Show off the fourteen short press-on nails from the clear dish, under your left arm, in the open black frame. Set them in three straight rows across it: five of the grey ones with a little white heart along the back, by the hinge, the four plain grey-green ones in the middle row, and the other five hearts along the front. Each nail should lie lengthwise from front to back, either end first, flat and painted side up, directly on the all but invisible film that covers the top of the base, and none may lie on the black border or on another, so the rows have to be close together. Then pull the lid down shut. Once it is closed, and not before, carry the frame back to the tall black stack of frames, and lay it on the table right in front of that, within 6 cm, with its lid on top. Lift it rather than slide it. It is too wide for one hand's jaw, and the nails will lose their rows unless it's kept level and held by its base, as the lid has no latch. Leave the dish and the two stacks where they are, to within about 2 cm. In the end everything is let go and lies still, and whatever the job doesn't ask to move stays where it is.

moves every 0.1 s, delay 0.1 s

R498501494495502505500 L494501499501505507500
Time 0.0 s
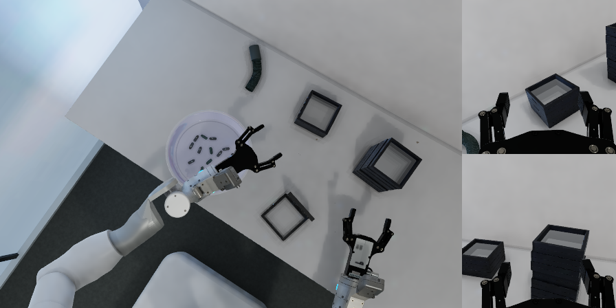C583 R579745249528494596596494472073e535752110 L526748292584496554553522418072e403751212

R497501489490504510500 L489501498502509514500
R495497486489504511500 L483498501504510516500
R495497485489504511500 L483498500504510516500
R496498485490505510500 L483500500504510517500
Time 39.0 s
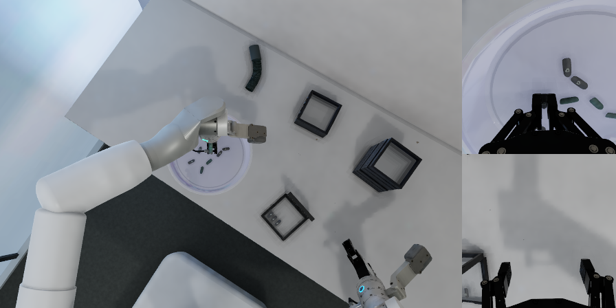C583 R576765225509592537563523426073e583710121 L489787297500600499497499400006e430688256

L507479491501519500500
L509482487500519500500
L509485487500518500500
L511486485500519500500
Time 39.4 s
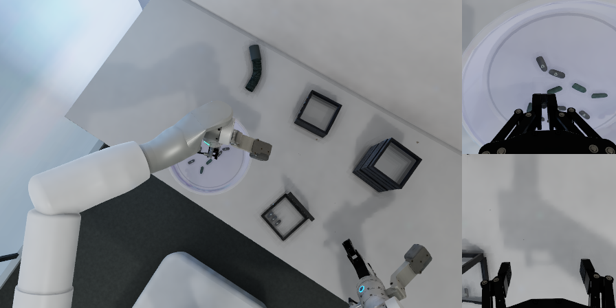C583 R576765225509592537563523426073e583710121 L493780293500600499470499405006e430681256

L512488483500519501500
L513490483501519501500
L513492482501519500500
L513493482500519500500
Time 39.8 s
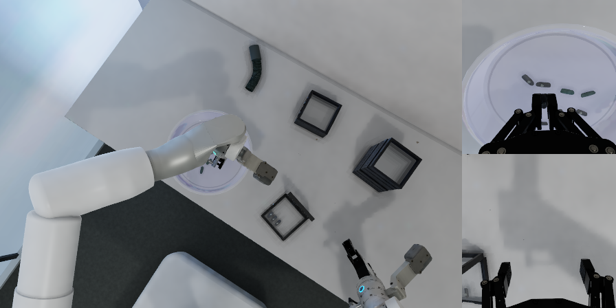C583 R576765225509592537563523426073e583710121 L498776285500600499445499416006e432677256

L513493482500519501500
L513494482500519501500
L513495482500520500500
L513496482500519500500
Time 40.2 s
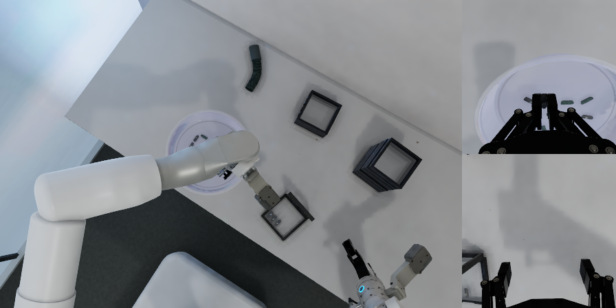C583 R576765225509592537563523426073e583710121 L504773278500600499424499435006e435674255

L513496482500519501500
L513496482501519501500
L514497482501519500500
L514498481500519500500
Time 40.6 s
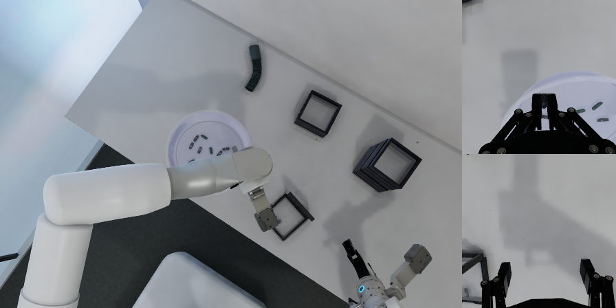C583 R576765225509592537563523426073e583710121 L510772270500600500409499459006e439672253

L514498482500519500500
L515498482501519500500
L515498482501519500500e516494493
L515499481500520500500e517494492
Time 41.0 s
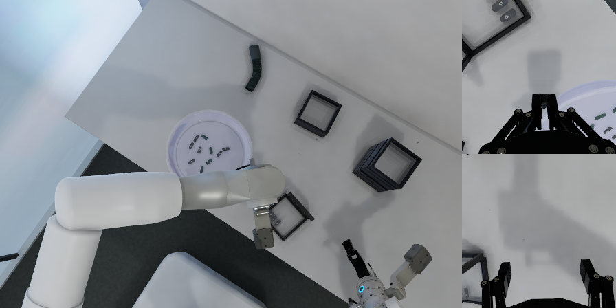C583 R576765225509592537563523426073e583710121 L516772262500600500401500486006e444671251

L514500483501519501500
L514501484501518501500
L515502483500519500500
L516503483500519500500
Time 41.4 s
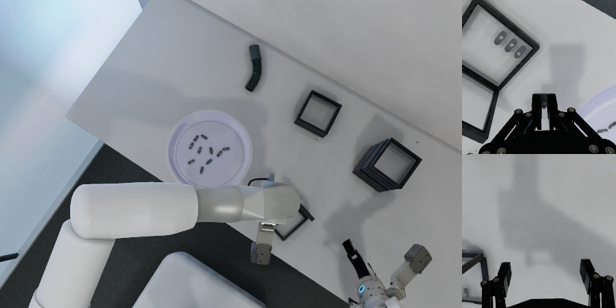C583 R576765225509592537563523426073e583710121 L521772254499600500401499515006e451670248

L516505483501519500500
L516506482500519500500
L514507482500519500500
L514508485500518500500e511513496
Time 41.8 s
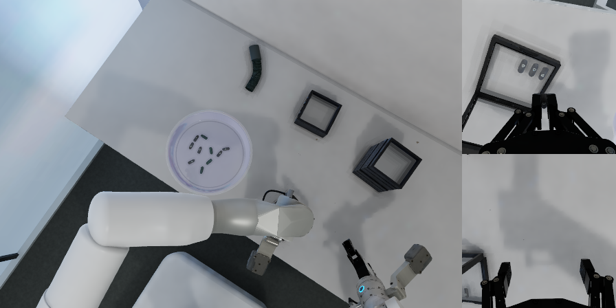C583 R576765225509592537563523426073e583710121 L528774247499600500409499542006e457672245

L508506491500510500500e505512499
L506507492500508500500
L506508494500511500500
L507509492500510500500
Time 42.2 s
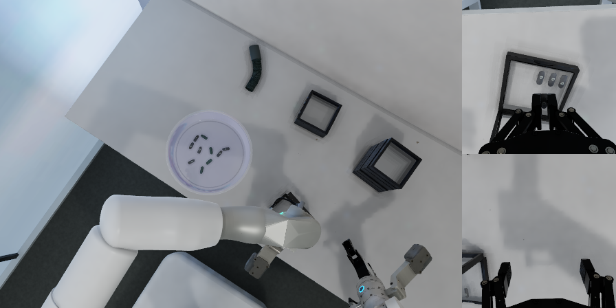C583 R576765225509592537563523426073e583710121 L531777243499600500419499558006e460676244

L504507496501507500500
L502507498500507500500e500513502
L501507501500507500500e498515503
L501508500499506500500
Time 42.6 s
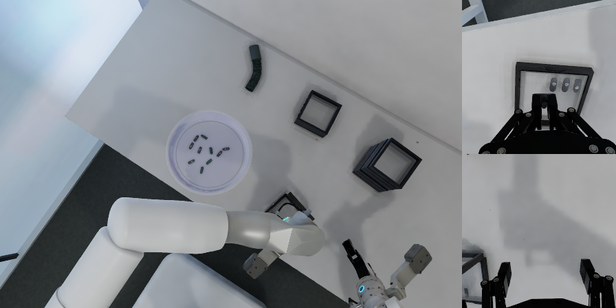C583 R576765225509592537563523426073e583710121 L533780241500600501427499568006e462679243

L501507500500506500500
L501507500501507500500
L500505500500505501500e499511501
L499502501e498510502
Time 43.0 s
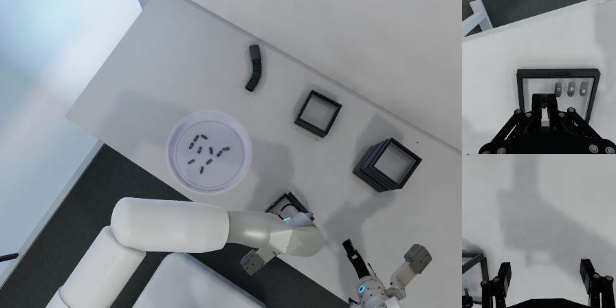C583 R576765225509592537563523426073e583710121 L534783240500600501434499575006e462682243

hold
L499500504
L499500504
L499500504
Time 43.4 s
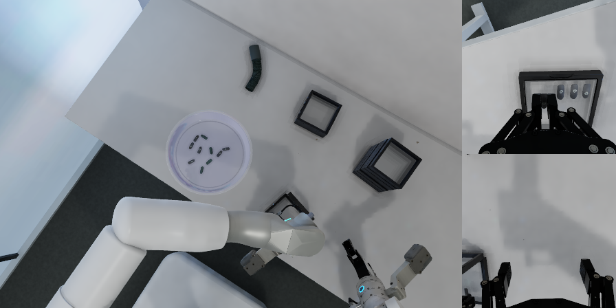C583 R576765225509592537563523426073e583710121 L534783239499600500434500575006e462685243

L499500503
L499500502
hold
hold
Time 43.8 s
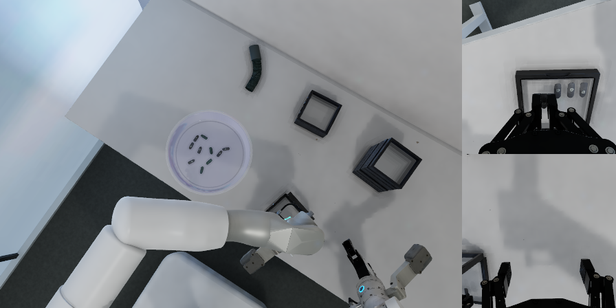C583 R576765225509592537563523426073e583710121 L534783240499600500434499575006e462685244

hold
L499504500
L498507499
L499507498
L499505499
L500503499500500500514e497507502
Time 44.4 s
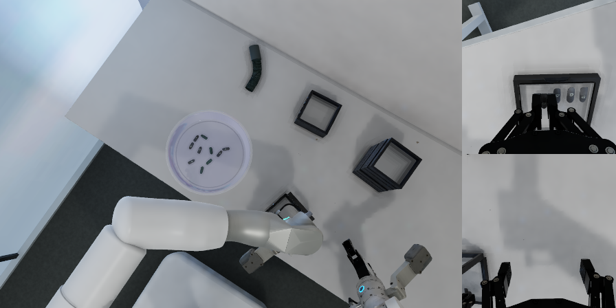C583 R576765225509592537563523426073e583710121 L533785240499600500434499575006e462686244

L500501499500500500506e497506502
L501501498
hold
hold
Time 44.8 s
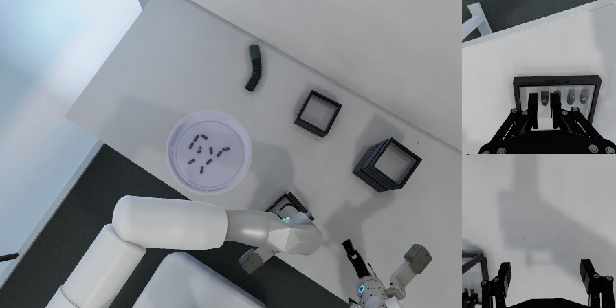C583 R576765225509592537563523426073e583710121 L533785240499600500434499575013e461687244

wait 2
L499494500
L497489502
L487482511501501499500
L479479517501503499500
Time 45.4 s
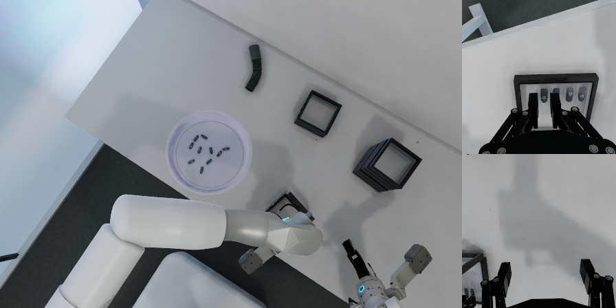C583 R576765225509592537563523426073e583710121 L532783240499600500435499576013e460686245

L474482522
L473486523500502500500
L472488523
L480492517
